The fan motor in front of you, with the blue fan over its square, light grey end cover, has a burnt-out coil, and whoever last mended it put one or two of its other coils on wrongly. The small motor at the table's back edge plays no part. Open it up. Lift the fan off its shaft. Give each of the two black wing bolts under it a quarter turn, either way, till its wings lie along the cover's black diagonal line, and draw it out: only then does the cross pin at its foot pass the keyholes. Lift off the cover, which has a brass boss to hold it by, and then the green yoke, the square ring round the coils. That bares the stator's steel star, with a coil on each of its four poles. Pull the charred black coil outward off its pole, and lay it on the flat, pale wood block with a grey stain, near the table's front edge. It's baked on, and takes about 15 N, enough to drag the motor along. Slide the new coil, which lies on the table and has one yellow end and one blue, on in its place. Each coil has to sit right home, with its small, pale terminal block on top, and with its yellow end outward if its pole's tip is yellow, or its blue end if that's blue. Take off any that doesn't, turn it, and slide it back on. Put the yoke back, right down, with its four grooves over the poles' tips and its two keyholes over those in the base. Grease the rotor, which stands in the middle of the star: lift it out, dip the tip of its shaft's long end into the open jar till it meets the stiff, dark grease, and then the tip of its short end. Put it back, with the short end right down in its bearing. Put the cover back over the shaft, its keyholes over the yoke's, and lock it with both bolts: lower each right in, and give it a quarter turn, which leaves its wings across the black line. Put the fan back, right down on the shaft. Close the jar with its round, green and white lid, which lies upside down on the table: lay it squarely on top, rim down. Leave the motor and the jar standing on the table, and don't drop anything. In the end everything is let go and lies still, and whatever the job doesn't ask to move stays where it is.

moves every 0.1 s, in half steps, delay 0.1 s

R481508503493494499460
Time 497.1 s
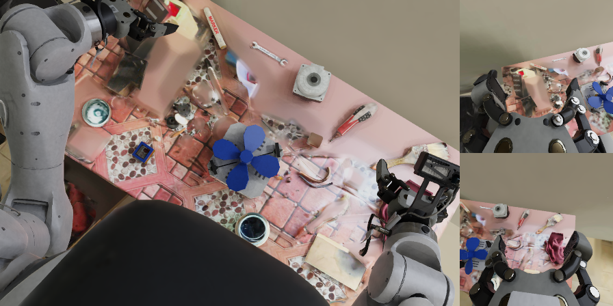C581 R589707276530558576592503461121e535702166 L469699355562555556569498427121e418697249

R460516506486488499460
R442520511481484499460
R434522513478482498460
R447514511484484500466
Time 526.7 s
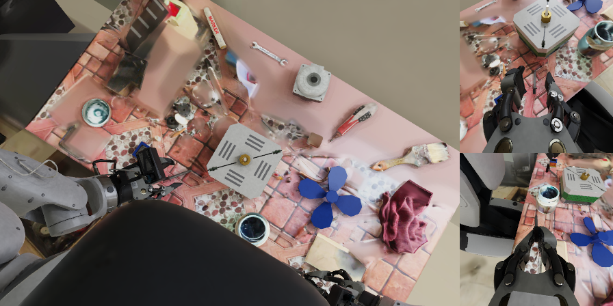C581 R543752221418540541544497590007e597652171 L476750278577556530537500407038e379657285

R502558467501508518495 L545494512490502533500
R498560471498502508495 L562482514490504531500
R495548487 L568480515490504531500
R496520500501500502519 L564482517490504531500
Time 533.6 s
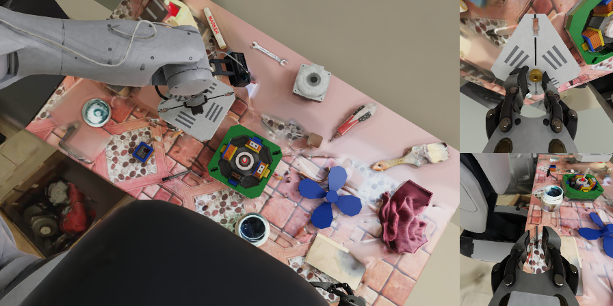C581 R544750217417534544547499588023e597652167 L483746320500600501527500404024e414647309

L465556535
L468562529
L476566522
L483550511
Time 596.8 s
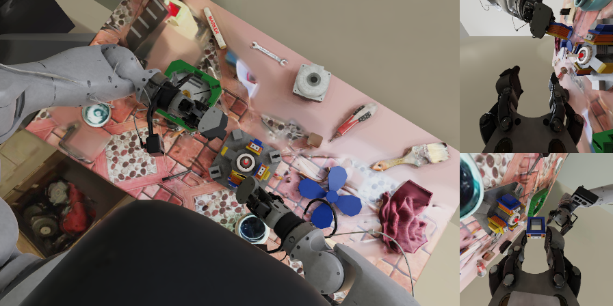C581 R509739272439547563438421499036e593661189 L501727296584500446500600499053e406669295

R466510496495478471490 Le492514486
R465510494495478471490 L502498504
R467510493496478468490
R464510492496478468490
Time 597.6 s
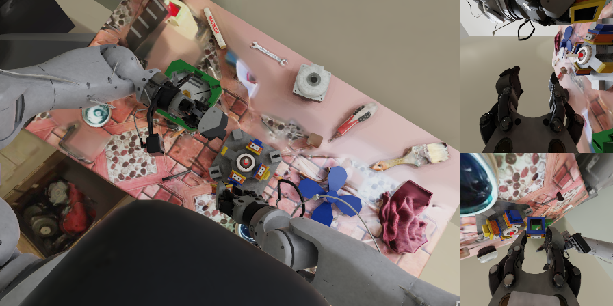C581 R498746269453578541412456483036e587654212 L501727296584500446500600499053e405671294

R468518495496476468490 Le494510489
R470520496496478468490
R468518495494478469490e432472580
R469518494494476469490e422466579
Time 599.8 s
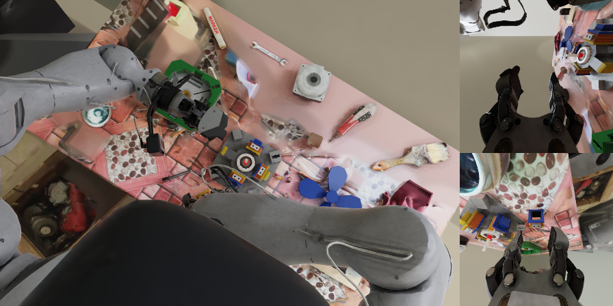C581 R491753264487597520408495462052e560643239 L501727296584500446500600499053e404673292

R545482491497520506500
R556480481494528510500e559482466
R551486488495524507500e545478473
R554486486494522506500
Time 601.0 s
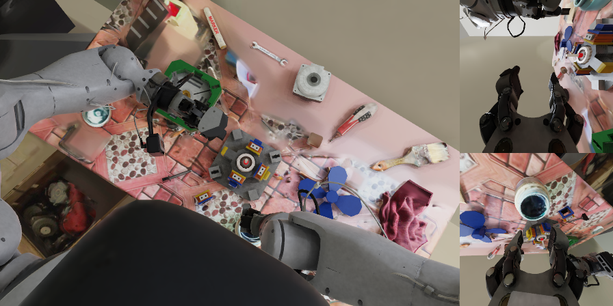C581 R521744254480596517403478513052e589634215 L501727296584500446500600499053e404674290

R552486483494524506500
R559484479492528511500
R550488484495524507500
R548488487496522505500
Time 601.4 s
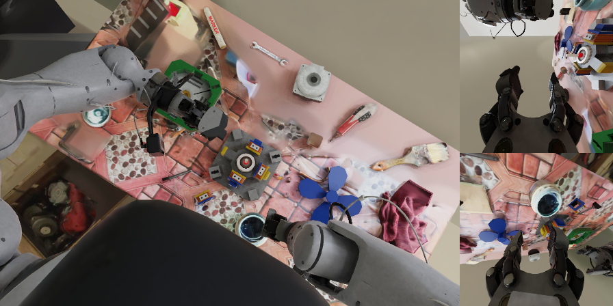C581 R531741250478596516409474530052e595631204 L501727296584500446500600499053e404674290

R541488484494520506500e515478457
R542490486496520505500e512480459
R535490490497514504500
R521494493497508504500
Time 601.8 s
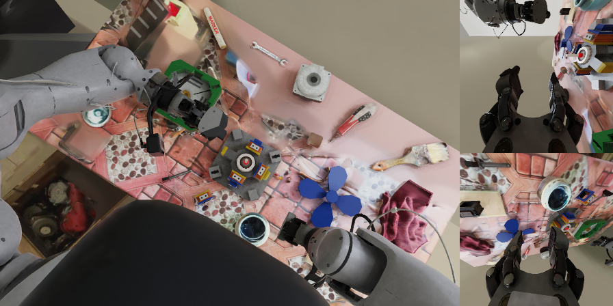C581 R538739247476596516414471542052e598629196 L501727296584500446500600499053e404674290

R518494495498508501500
R518496495498510501500
R518496495499508503500
R518496495499506503500
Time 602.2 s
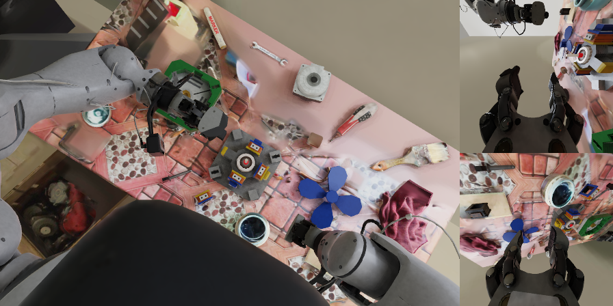C581 R540738246475595516417470547052e599628192 L501727296584500446500600499053e404674290

R518496495496508502500
R516496496498508501500
R514496497498506501500
R508498498
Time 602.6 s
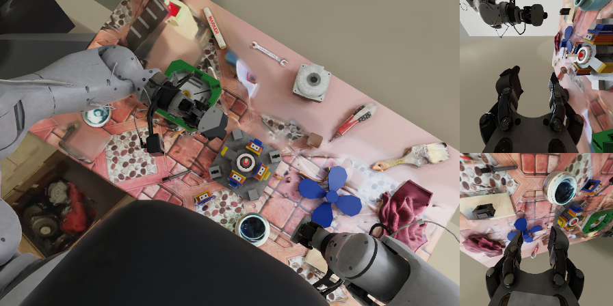C581 R543737245475595516419470551052e600627189 L501727296584500446500600499053e404674290

R504500500
hold
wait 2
L496506493500496512500
L495514487498492522500
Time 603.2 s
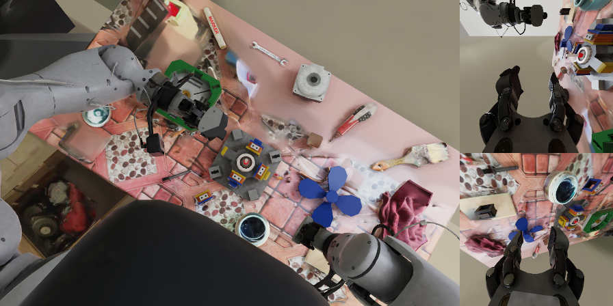C581 R544737245475595516420470552052e600627188 L501728296585503448496600499053e402673290

L487516477498490529500
L487518473497488531500
L486516471497488531500
L488518470498490533500
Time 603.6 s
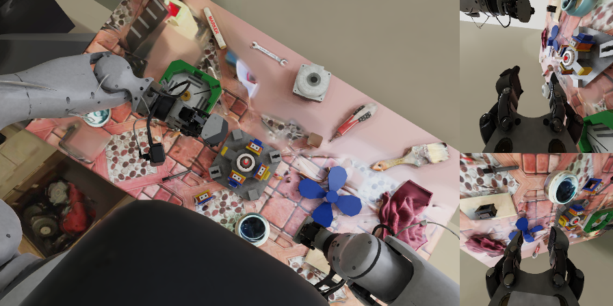C581 R544737245475595516420470552052e600627188 L499733292587522456473596495053e393666291

L489516472498490533500
L489514472497488531500
L487514473497488531500
L489516472497490531500
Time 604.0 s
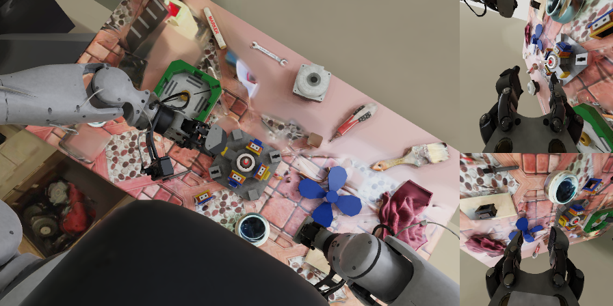C581 R544737245475595516420470552052e600627188 L497738288582543463450586490053e387661290

L490516474497488531500
L492514473497488531500
L492512473497488531500
L493512474497488531500
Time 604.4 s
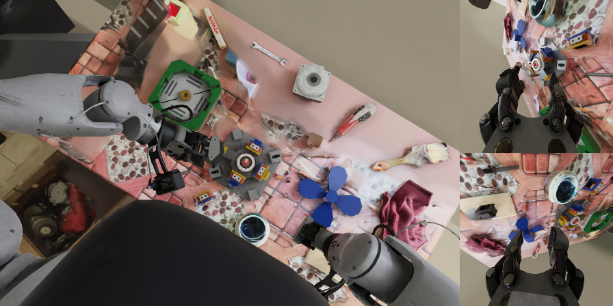C581 R544737245475595516420470552052e600627188 L494743283572563469431570482053e384658290

L494512476497488531500
L495514475496488530500
L497512474498490529500
L495512475498490530500
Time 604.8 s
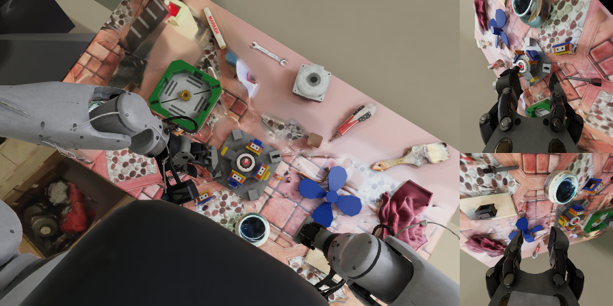C581 R544737245475595516420470552052e600627188 L491747278556578474418550473053e386660290

L497512474497488531500
L499512473496488530500
L499514473496488530500
L497514474496488530500
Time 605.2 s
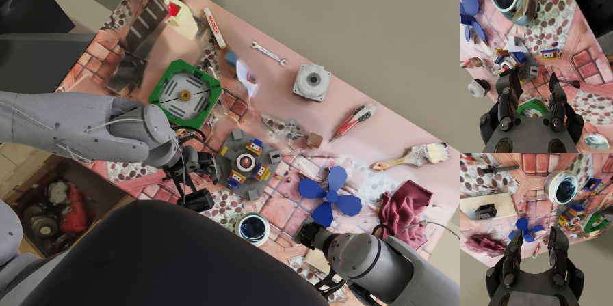C581 R544737245475595516420470552052e600627188 L489751274537590477411528464053e391665290

L502506483498492517500
L500508488499494514500e527502515
L493512488499492519500e531496524
L497510490500494516500
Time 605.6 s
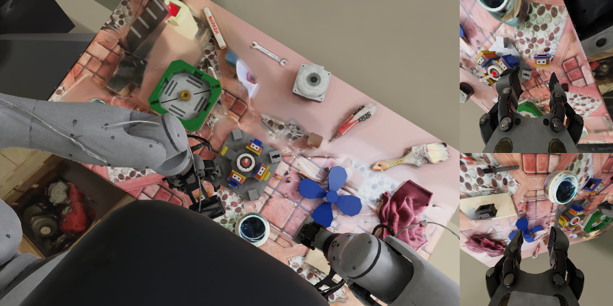C581 R544737245475595516420470552052e600627188 L488753270525594477410514458053e397670290

L499506494500496512500
L496506493498496513500
L495508491499496514500e534490525
L497510490500494516500e540486531
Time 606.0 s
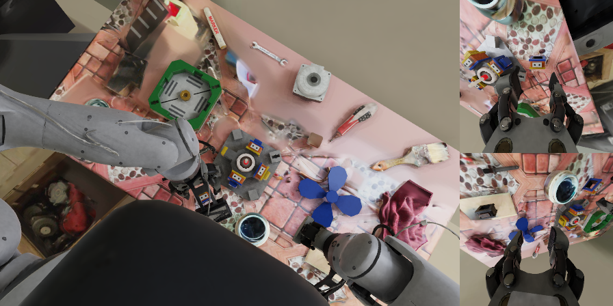C581 R544737245475595516420470552052e600627188 L487755268517596476411504454053e402671293

L497506499502498512500
hold
hold
hold
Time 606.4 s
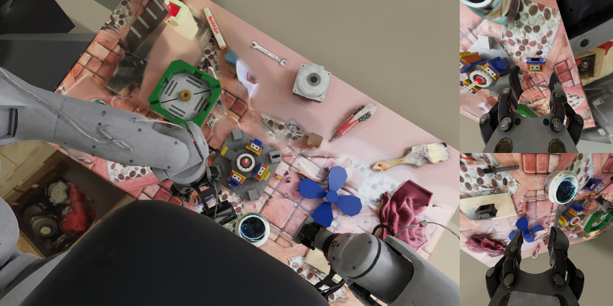C581 R544737245475595516420470552052e600627188 L487756267512597477411500454053e406670295

hold
L504516495
L509530491
L507534487
L502532487e519496510
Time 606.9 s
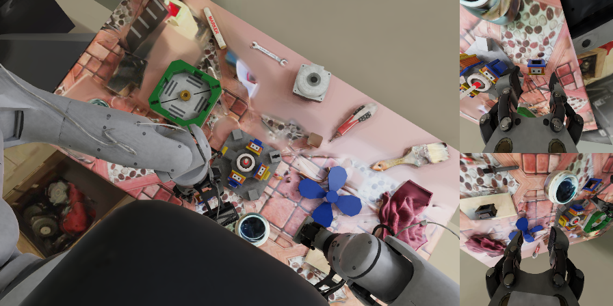C581 R544737245475595516420470552052e600627188 L488760267512597478411500454053e408671295

L501518493498498501460e514490513
L498504501500502500460
L501500502502500499460
L500500500500500500464
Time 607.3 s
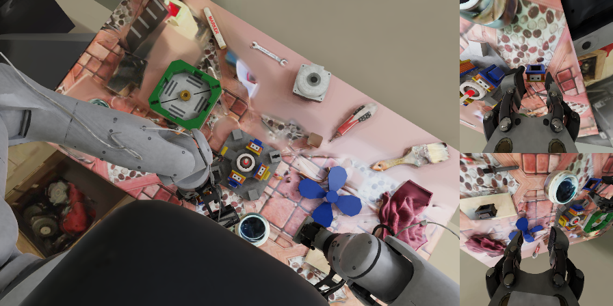C581 R544737245475595516420470552052e600627188 L488762266512597477412500453037e410670296

L500500500500500500464
L500500500500500500464
L500484500
L500470500
L503460501
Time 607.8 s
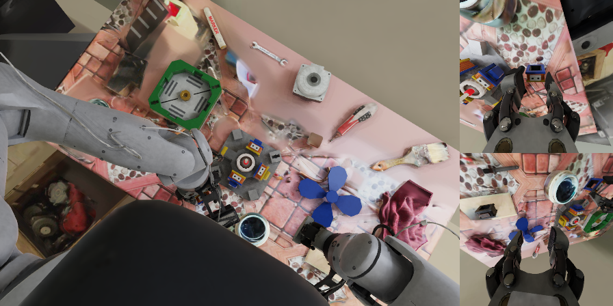C581 R544737245475595516420470552052e600627188 L488760265512597477412499453037e410669297

L503460501e501470522
L503476501e503476519
L499492503
hold
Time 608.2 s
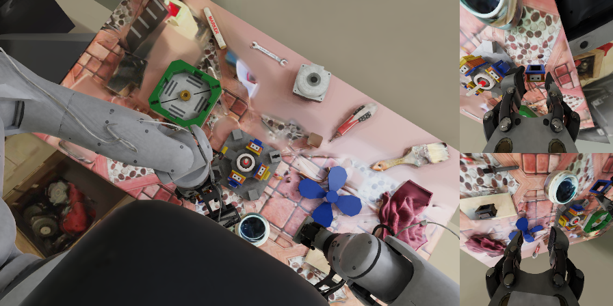C581 R544737245475595516420470552052e600627188 L488755266512597477412500453037e410666299

hold
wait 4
L504484511500494500490
L505466522500488500490
L513446548502478499490
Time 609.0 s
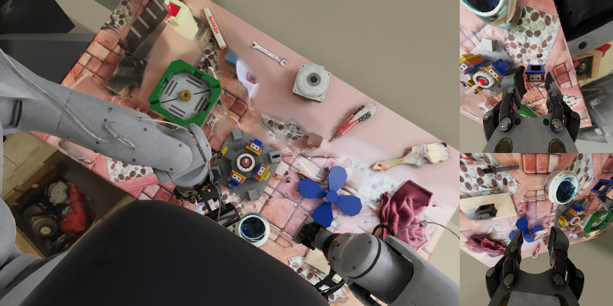C581 R544737245475595516420470552052e600627188 L488752267512597477414499450037e408664300

L515436565502472499490
L519454576501474497490
L519478576501476497490
L514492567503478501490
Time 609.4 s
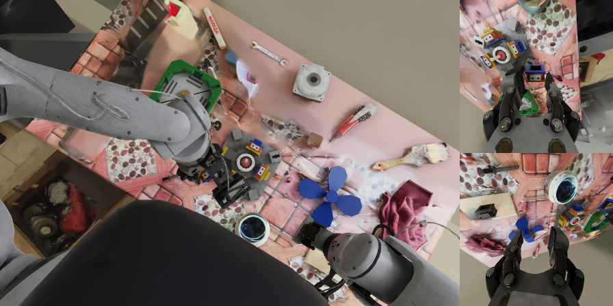C581 R544737245475595516420470552052e600627188 L491743280517596480424500434037e406659302

L513504566503478501490e507488508
L515516569500474500490e508494507
L509516554500480500490
L505528527500484500490
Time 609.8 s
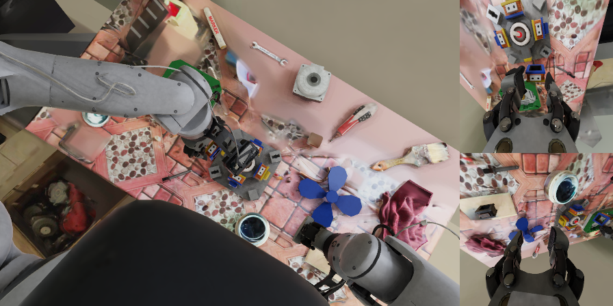C581 R544737245475595516420470552052e600627188 L494745293520597484436500423037e407658303

L504540511500484500490
L498546505498486501490
L497538504498490501490
L499528503499492503490
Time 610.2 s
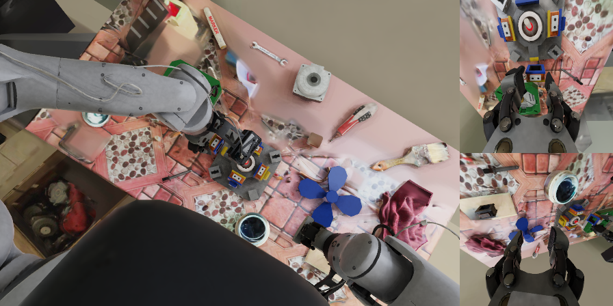C581 R544737245475595516420470552052e600627188 L495752295522596486444501417037e408661302

L500522500501492502490
L499520498
L496520497498496501490
L497518499
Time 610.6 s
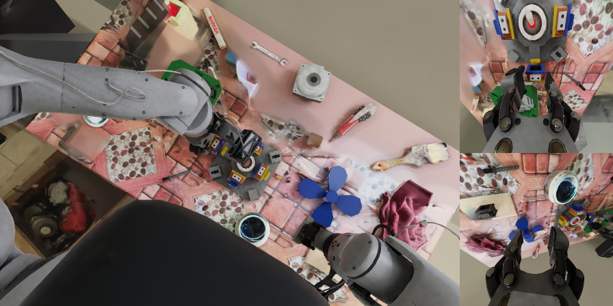C581 R544737245475595516420470552052e600627188 L495756295522597487447501415037e409663301

L500516500500494500490
L500516500
L499514498
L497508499
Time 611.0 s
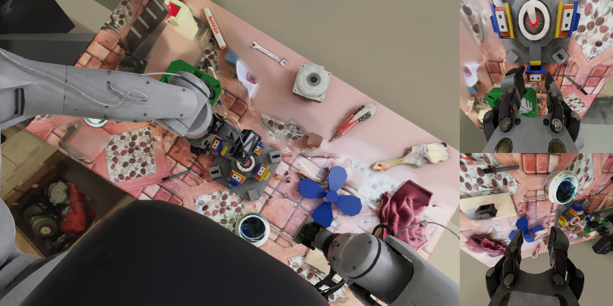C581 R544737245475595516420470552052e600627188 L495758296523597488449501414037e409664300

L499504498
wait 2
L503502496
L506502494
L513502491
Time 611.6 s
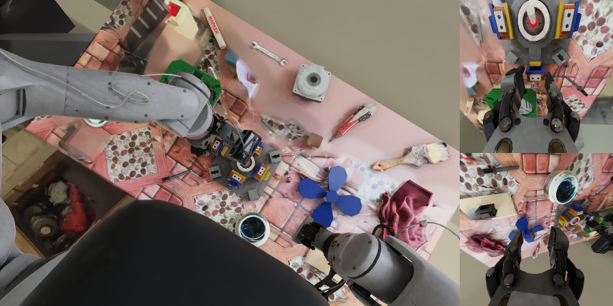C581 R544737245475595516420470552052e600627188 L496759295523597488449501414037e410664300

L517502489
L520502487
L523502487
L516500491
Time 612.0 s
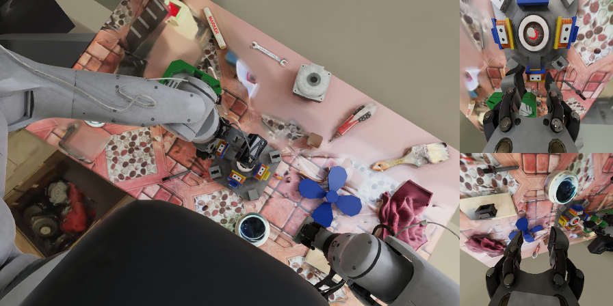C581 R544737245475595516420470552052e600627188 L499759293523597488449501414037e412666300

L511500492
L514500492
L516500491
L509500495
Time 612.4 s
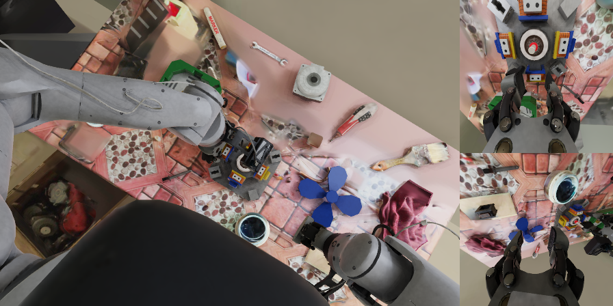C581 R544737245475595516420470552052e600627188 L502759291523597488449501414037e415667300

L509500495
L511500492
L513500491
L509500495
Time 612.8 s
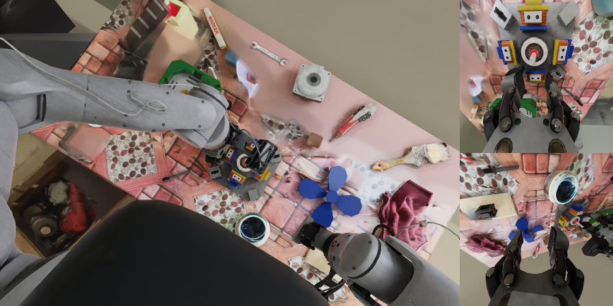C581 R544737245475595516420470552052e600627188 L503759290522597488449501414037e416667300

L505500497
L504500495
L504500495
L505498497
L504498498
L503500496
L504500495
L504500495
L504498498
L504498498
L504500495
L504500495
L501500497
L500500500
L502500499497500499514
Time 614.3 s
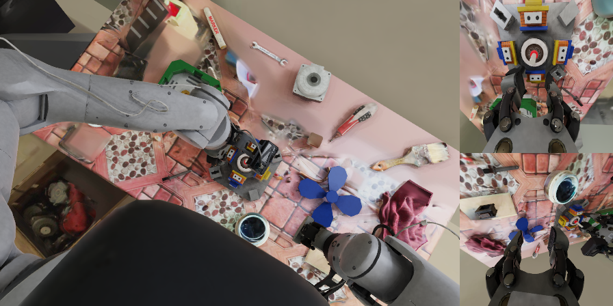C581 R544737245475595516420470552052e600627188 L504759290522597488449501414037e417668300

L501500497498500501508
L501500497500500500505
hold
hold
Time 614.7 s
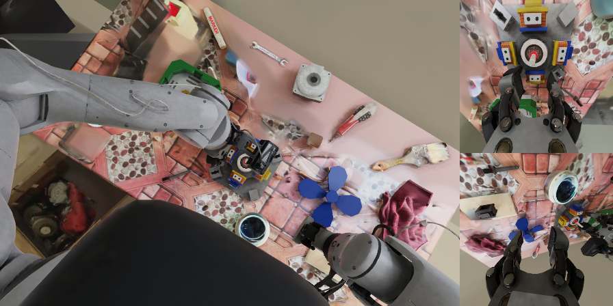C581 R544737245475595516420470552052e600627188 L504759290523597487449501414044e416667300

hold
L493476504
L487452509500498500500
L478460539502486504500
L469480560501478506500
